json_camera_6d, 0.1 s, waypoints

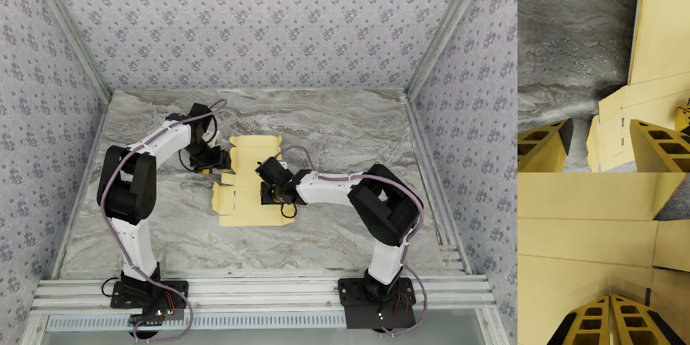R 38 68 1042, -22 11 97, 98 0 22, 0. L -128 -9 1035, 33 45 83, 94 -12 -30, 49. Camera 942, 0 -52 -86
{"right": {"position": [0.038, 0.068, 1.042], "rotation": [-0.026, -0.994, 0.106, 0.975, -0.002, 0.222], "gripper": 0.000}, "left": {"position": [-0.128, -0.009, 1.035], "rotation": [0.035, -0.885, 0.465, 0.944, -0.123, -0.305], "gripper": 0.049}}

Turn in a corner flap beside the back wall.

{"right": {"position": [0.040, 0.071, 1.044], "rotation": [-0.032, -0.993, 0.115, 0.976, -0.006, 0.218], "gripper": 0.000}, "left": {"position": [-0.102, 0.007, 1.057], "rotation": [0.063, -0.859, 0.508, 0.902, -0.169, -0.397], "gripper": 0.050}}
